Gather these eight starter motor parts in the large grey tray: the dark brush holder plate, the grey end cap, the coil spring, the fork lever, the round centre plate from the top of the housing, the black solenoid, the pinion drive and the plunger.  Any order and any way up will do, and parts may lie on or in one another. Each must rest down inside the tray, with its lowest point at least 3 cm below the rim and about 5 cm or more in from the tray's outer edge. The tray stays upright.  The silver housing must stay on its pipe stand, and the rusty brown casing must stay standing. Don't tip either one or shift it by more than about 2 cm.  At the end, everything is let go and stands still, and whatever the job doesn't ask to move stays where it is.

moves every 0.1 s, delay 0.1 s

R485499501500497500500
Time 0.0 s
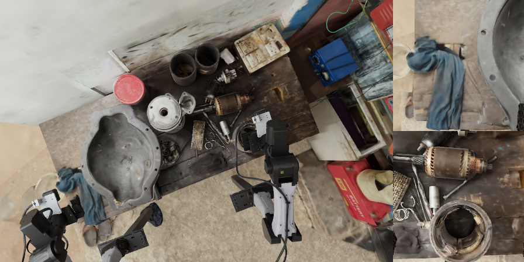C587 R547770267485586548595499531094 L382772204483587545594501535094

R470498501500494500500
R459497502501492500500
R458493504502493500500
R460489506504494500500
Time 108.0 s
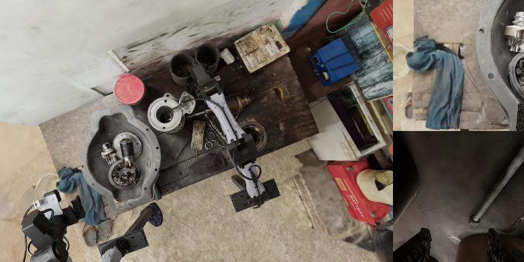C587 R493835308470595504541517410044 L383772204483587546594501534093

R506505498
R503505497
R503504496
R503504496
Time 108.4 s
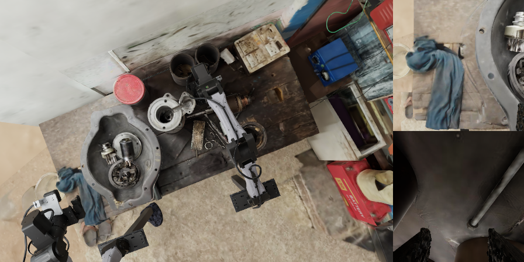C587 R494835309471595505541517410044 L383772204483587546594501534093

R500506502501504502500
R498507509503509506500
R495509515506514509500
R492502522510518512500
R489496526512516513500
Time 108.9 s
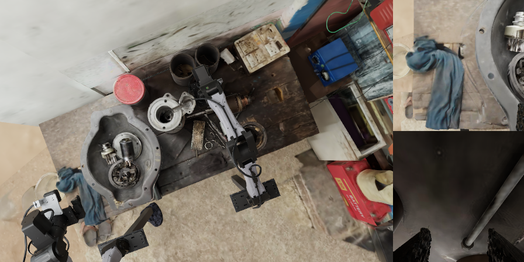C587 R495845308471595505533515407044 L383772204483587546594501534093

R487488527514514513500
R487495523512510511500
R491499514508506508500
R492497511507504506500
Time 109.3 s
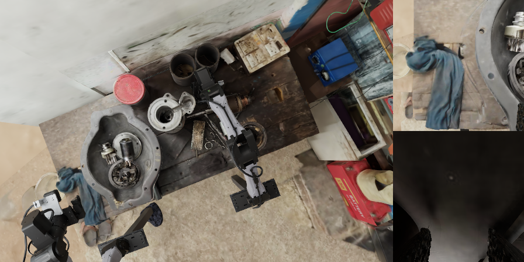C587 R494846314464592516521525405044 L383772204483587546594501534093

R493501508506502505500
R495504504504502504500
R496506502503501503500
R498506497501499501500
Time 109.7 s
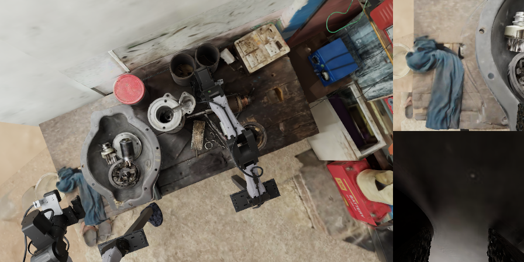C587 R493846315462590519520528406044 L383772204483587546594501534093

R499507493499498499500
R500507488498495498500
R501508483496493496500
R501508479495490494500
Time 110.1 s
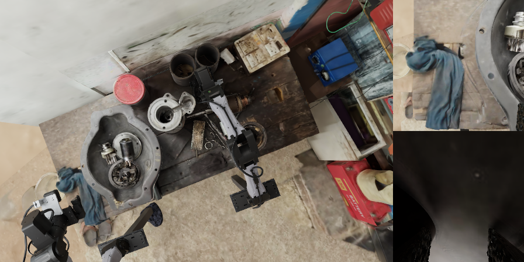C587 R492846315462590520521529407044 L383772204483587546594501534093

R502508476494490493500
R504508477493492493500
R503508478493492494500
R502508477493492494500
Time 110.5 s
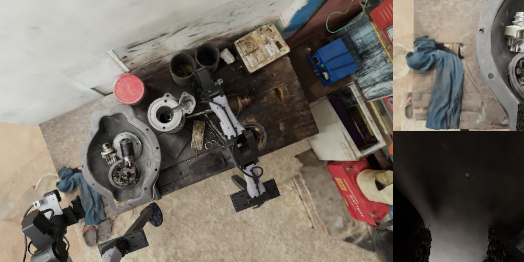C587 R494846313464592515528526408043 L383772204483587546594501534093

R501508478494492494500
R499508481495494495500
R499508480494494495500
R499508479494493494500
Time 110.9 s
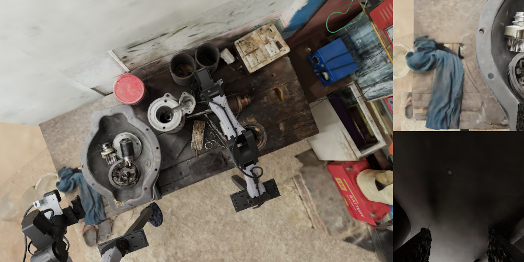C587 R494846310466594511534523409043 L383772204483587546594501534093

R499508480494494495500
R498508484495495496500
R498507487496497497500
R498507489496497497500
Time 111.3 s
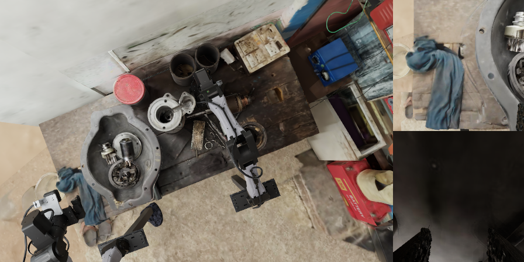C587 R494846308468594509537521409043 L383772204483587546594501534093

R498507489497497498500
R498507490497498498500
R498507490497498498500
R498507490497498498500
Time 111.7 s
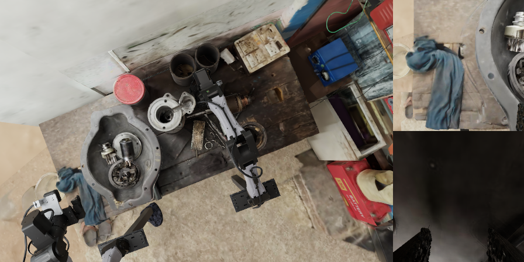C587 R494846308468595508537520410043 L383772204483587546594501534093

R498507490497498498500
R498507490497498498500
R497507490497498498500
R498495498500499499500
R497483507504500501500
R501467509504499502500
R504452512506497502500
R512445506508492501500
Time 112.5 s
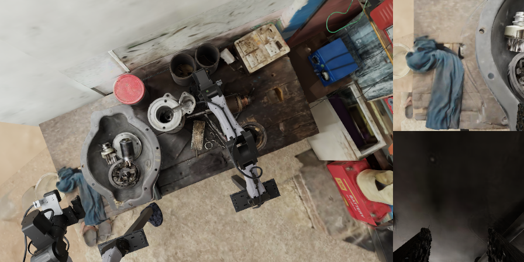C587 R494843308469595508539520410043 L383772204483587546594501534093

R520445497509488500500
R529444489511484498500
R533439487513482498500
R534440484515479497500
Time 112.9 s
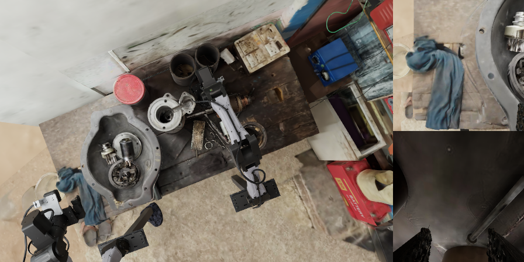C587 R500833306470595508552523418043 L383772204483587546594501534093

R534445482515478496500
R535452480514476495500
R535456479514475494500
R534461480514474493500
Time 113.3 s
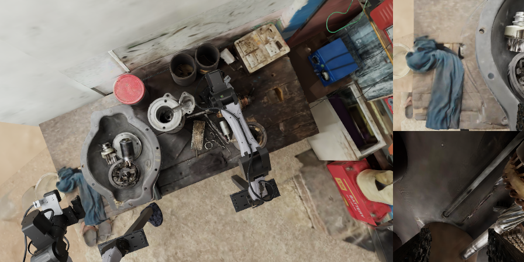C587 R510821299474596511573527437043 L383772204483587546594501534093

R532465479514474492500
R526475481514474491500
R522483483513474490500
R516495487512475489500
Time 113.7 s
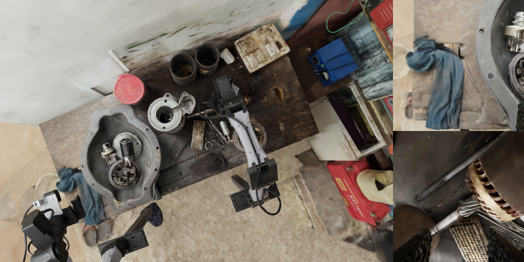C587 R516818293479597512587524457043 L383772204483587546594501534093

R511502490512475488500
R506502493512475488500
R502498496513474488500
R501490500514474490500
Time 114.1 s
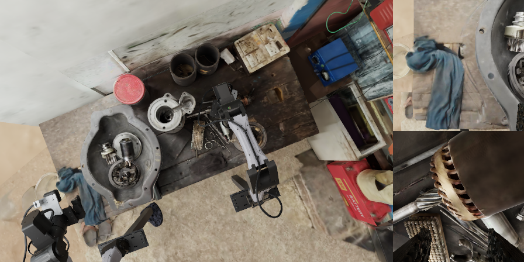C587 R519824287491599508597511480043 L383772204483587546594501534093

R503486500514474490500
R506483499513474490500
R507482498512474490500
R508487495511474490500
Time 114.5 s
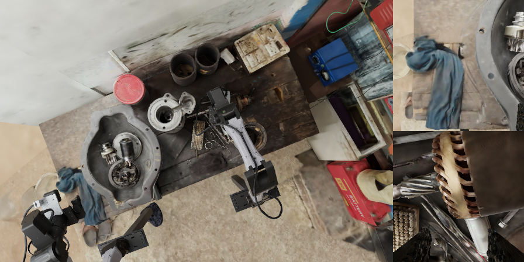C587 R521826283501599511599498510043 L383772204483587546594501534093

R509492493510474490500
R507499494509480493500
R503500498509486496500
R501500503510491499500
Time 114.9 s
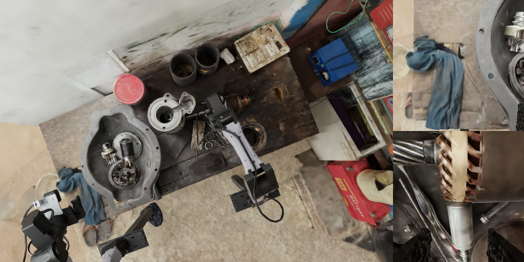C587 R523830278509599510595489528043 L383772204483587546594501534093

R499497505510494501500
R498494507510496502500
R497491507510497503500
R496491507510497503500
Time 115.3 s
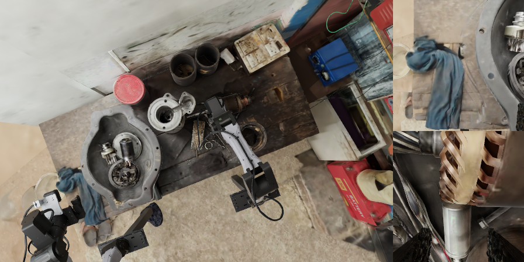C587 R524835277510599511593486534043 L383772204483587546594501534093

R497492505510497503500
R497492505510497503500
R496490506509498503500
R496487509509499503500
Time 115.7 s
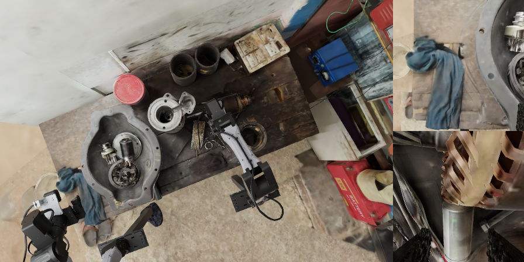C587 R524837276511599511592486536043 L383772204483587546594501534093

R495485509509499504500
R496485509509500504500
R496485508509500504500
R496485508509500504500
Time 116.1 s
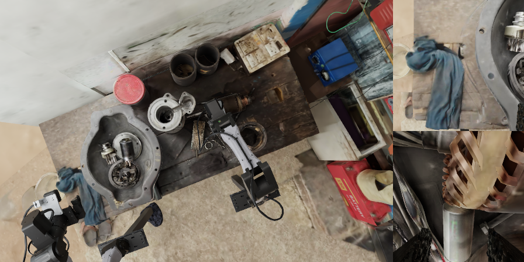C587 R524837276511599512592485536043 L383772204483587546594501534093

R497485507508500504500
R497485507508500503500
R497485507508500503500
R497485507508500503500
R497485507508500504500
R497485507508500504500
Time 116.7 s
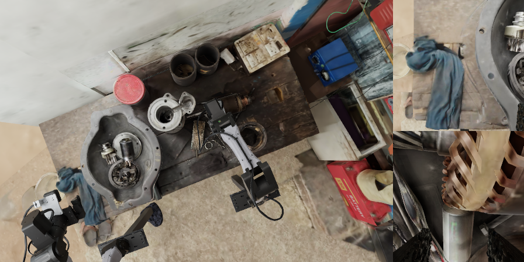C587 R524837277511599513592485536043 L383772204483587546594501534093

R497486506507500503500
R497489505506500503500
R498490504506500502500
R498490504506500502500
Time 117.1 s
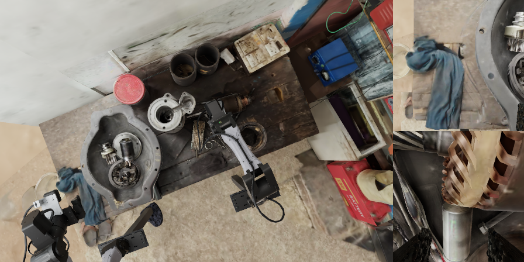C587 R524836277510598514592485536043 L383772204483587546594501534093

R498490504505500502500
R498490504505500503500
R498490505505500503500
R497490505506500503500
R497490505506500503500
R498490505505501503500
R498490504505501503500
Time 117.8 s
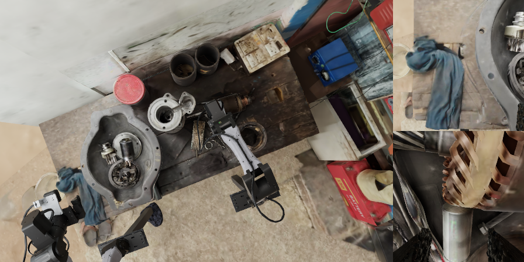C587 R524836277510598514592485536043 L383772204483587546594501534093

R498489504505500503500
R498489505505500503500
R498489505505501503500
R498501505507501500500
R498512507510501498500
R499520506509501498500
R500522509508502500500
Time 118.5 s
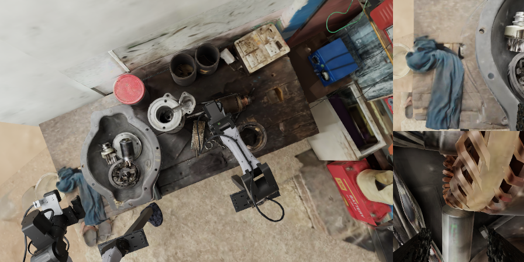C587 R524840275513598516590481538043 L383772204483587546594501534093

R501519512508503502500
R501520512506503502500
R501515509504503502500
R500509508504503501500
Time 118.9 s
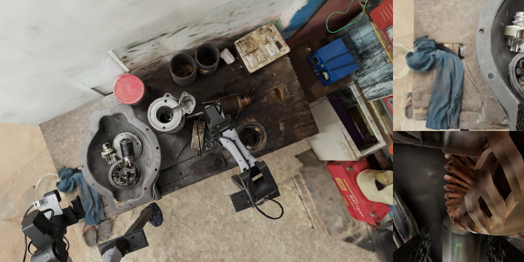C587 R524845277513597520591480538043 L383772204483587546594501534093

R501505507504503501460
R501504506503503501460
R501504504502502501472
R501504504502502501472
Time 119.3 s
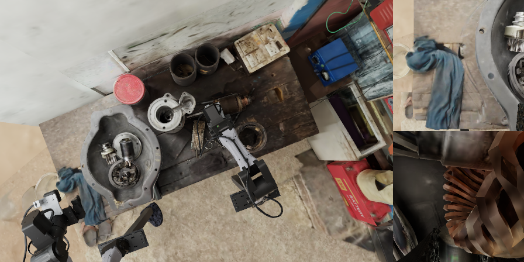C587 R524845277513597521591480537029 L383772204483587546594501534093

R501504504502502502472
R497485501497505503490
R493466498492508505490
R489453499490512508490
R487447500491515511490
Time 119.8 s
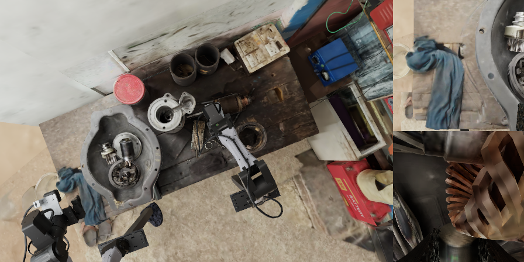C587 R522838278511598517592483535029 L383772204483587546594501534093

R491452496493517512490
R495456491493518512490
R494454492497518512490
R491446497502519513490
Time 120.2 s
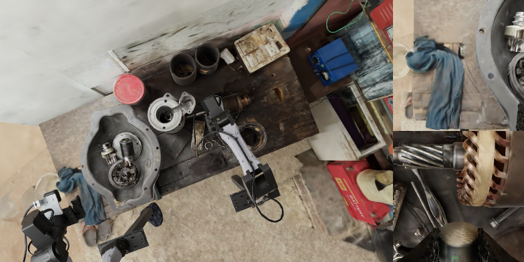C587 R519827278505599510597493521029 L383772204483587546594501534093

R489439500506520515490
R489432501509521516490
R490426494508515516490
R492424487507509516490
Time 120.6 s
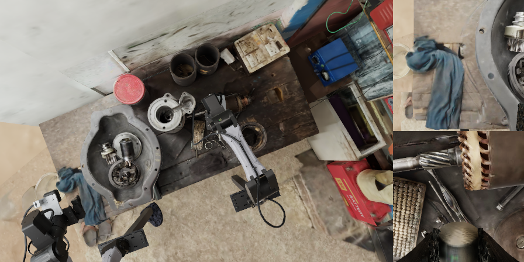C587 R517815279499599514600500507029 L383772204483587546594501534093

R484426474507502518490
R476429463507497519490
R468439460506495519490
R462447462506493519490
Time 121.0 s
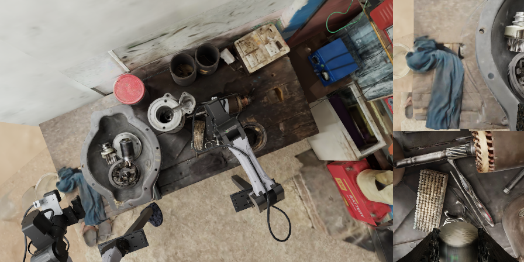C587 R513798271488598518599510510029 L383772204483587546594501534093

R465456469505495518490
R474464480505498516490
R477466485505499515490
R478466488506499515490
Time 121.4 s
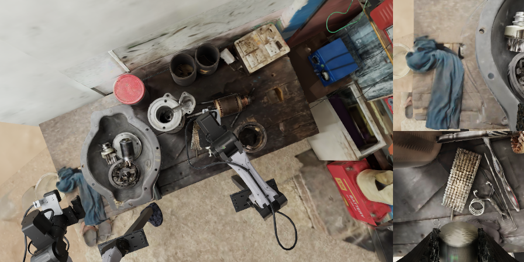C587 R505794263480597517597517516029 L383772204483587546594501534093

R477466488506499515490
R477466490507499515490
R480466492507500515490
R481467495507500515490
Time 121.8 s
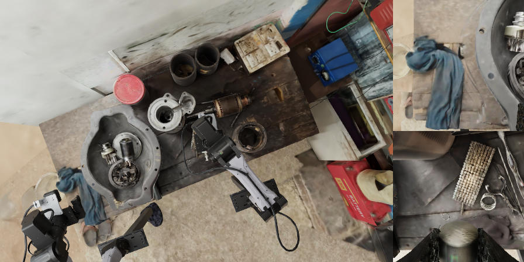C587 R501792258477596516596520519029 L383772204483587546594501534093

R482467497507500515490
R482467498507500515490
R481467498507500515490
R480466498508499515490
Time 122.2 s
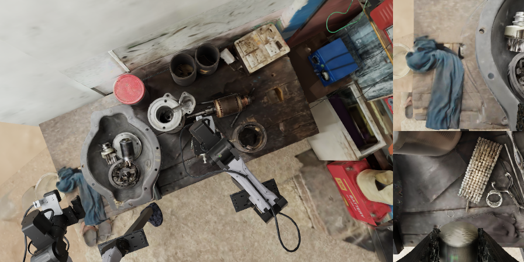C587 R499792257476596516596521520029 L383772204483587546594501534093

R482466500508500515490
R484466502508500515490
R486466503508501515490
R487466503508501515490
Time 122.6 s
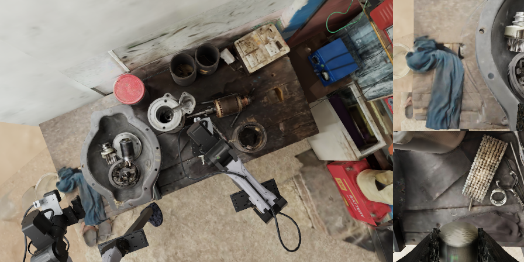C587 R498792256476596516596521520029 L383772204483587546594501534093

R487466503508501515490
R487467503508501515490
R487467503507501514490
R487468503507501514490
R487468503507501514490
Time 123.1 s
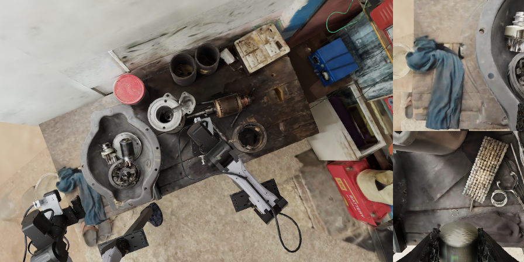C587 R498791256475595516596522520029 L383772204483587546594501534093

R487469503507500514490
R487469503507500514490
R487469503507500514490
R487469503507500514490
R487469503507500513490
R489472503507501512490
R492479503505501509490
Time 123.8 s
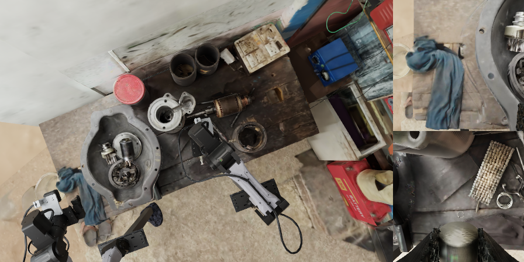C587 R496786256468593520594528521029 L383772204483587546594501534093

R494489502503501506490
R494492502502500505490
R494492503502500504490
R494492503502500504490
R494492503502500504490
R494493503502500504490
R494493503502500504490
R494493503502500504490
R494493503502500504490
R480494500502499506490
R465495497502497507490
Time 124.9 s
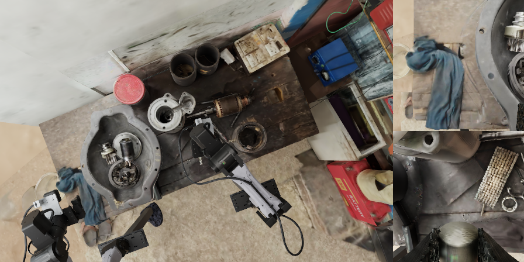C587 R495785256466592521593529521029 L383772204483587546594501534093

R454496495502495508490
R449501496500495507490
R448508499499497505490
R449512500499497504490
